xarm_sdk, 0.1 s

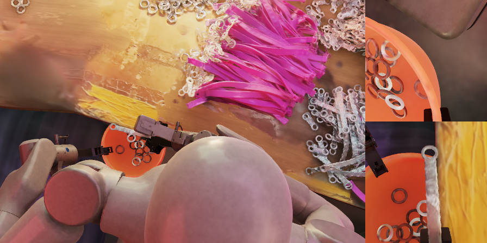R 157 192 14, -2 72 -70, 100 2 0, 12. L 74 313 -57, 23 -43 -87, -43 76 -48, 8. Camera 70 60 1047, 15 4 -99, 28 -96 0
right.set_servo_cartesian([156.5, 192.4, 13.8, -179.6, -45.8, 90.7])
right.set_gripper_position(150)
left.set_servo_cartesian([74.2, 313.2, -56.5, -151.0, -0.2, -150.9])
left.set_gripper_position(94)

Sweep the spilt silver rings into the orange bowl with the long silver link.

right.set_gripper_position(0)
left.set_servo_cartesian([74.4, 313.1, -56.4, -151.0, -0.2, -150.9])
left.set_gripper_position(0)
